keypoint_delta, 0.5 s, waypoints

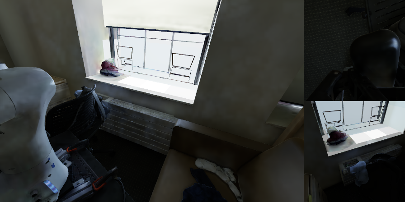R -725 519 583, -1 100 0, 55 0 84, 56. Camera 498, 3 48 87, 100 -7 0

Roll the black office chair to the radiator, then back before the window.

R490507512522501535484501462
